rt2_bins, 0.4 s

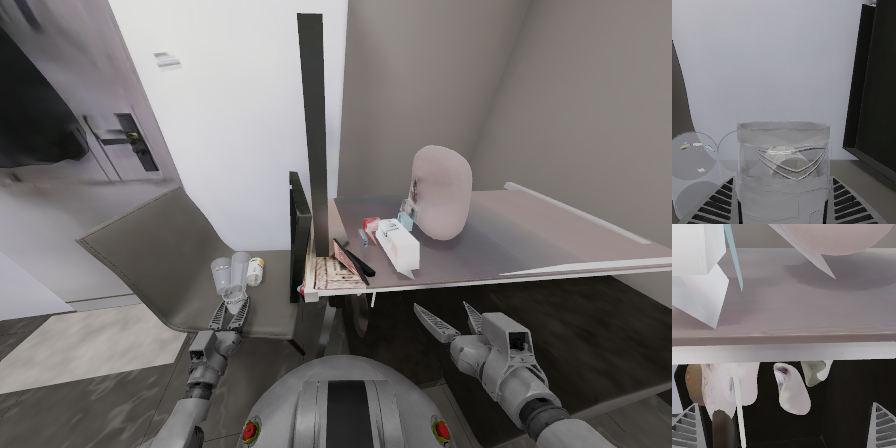R 332 -252 191, 92 2 -39, 3 -100 1, 119. L 447 372 62, 100 5 3, 5 -100 -1, 64. Base. Camera 37 26 648, 84 0 -55, 0 -100 0

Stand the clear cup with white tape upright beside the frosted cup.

0 128 128 128 128 128 128 2 131 128 122 126 125 127 125 128 128 128
